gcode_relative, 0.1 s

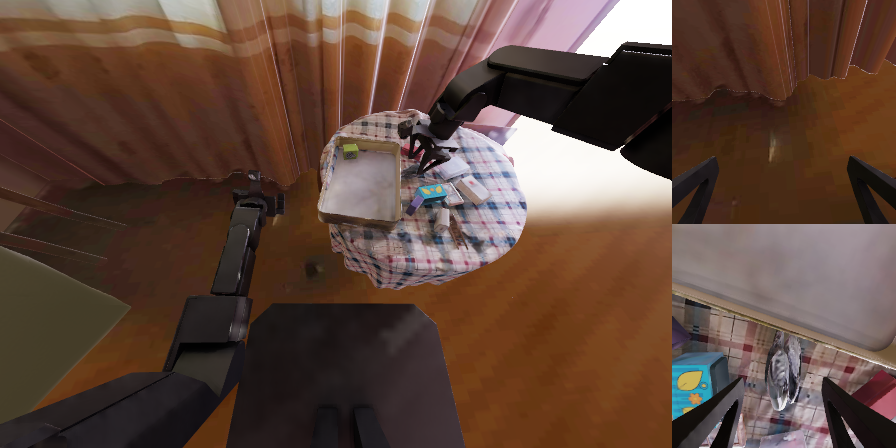R 619 -194 57, -4 20 -98, 98 18 0, 59. L 616 265 -82, 86 8 -51, 1 -99 -14, 99. Base. Camera 219 28 418, 50 0 -87, 0 -100 0

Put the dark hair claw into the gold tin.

T1 G91 G1 X0.6 Y-1.7 Z-5.2 A0.1 B-0.1 C-0.1 S60.7
